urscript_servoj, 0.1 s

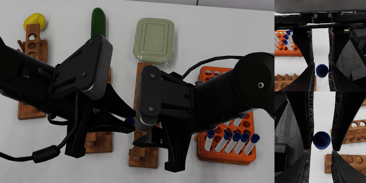R joints 31 85 -70 36 61 -68, 203 -15 264, -2 62 -79, 100 5 1, 24. L joints -33 79 -66 -50 59 77, 203 10 302, -1 -78 -63, -100 1 1, 15. Camera 11 -25 739, 49 5 -87, 9 -100 0
servoj([0.5420, 1.4875, -1.2139, 0.6196, 1.0657, -1.1853]) # right
rq_move(193) # right
servoj([-0.5781, 1.3732, -1.1461, -0.8725, 1.0290, 1.3385]) # left
rq_move(218) # left

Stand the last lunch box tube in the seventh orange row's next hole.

servoj([0.5726, 1.5083, -1.2346, 0.6114, 1.0456, -1.1550]) # right
rq_move(190) # right
rq_move(255) # left
